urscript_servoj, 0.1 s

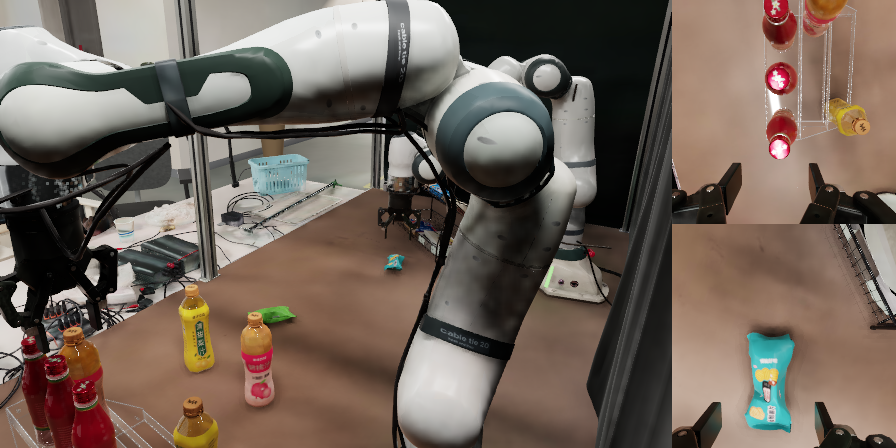R joints 17 7 0 -136 -3 144 86, 487 -380 114, 2 -1 -100, -93 -37 -1, 76. L joints 14 -16 17 -114 5 99 38, 397 793 413, -2 0 -100, -15 -99 0, 60. Camera -169 1082 762, 49 -80 -35, -85 -53 0
servoj([0.2970, 0.1286, -0.0025, -2.3726, -0.0510, 2.5111, 1.5000]) # right
rq_move(33) # right
servoj([0.2372, -0.2715, 0.2882, -1.9971, 0.0939, 1.7313, 0.6692]) # left
rq_move(80) # left

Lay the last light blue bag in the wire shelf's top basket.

servoj([0.3004, 0.1762, 0.0005, -2.3498, -0.0298, 2.5242, 1.5331]) # right
rq_move(35) # right
rq_move(81) # left
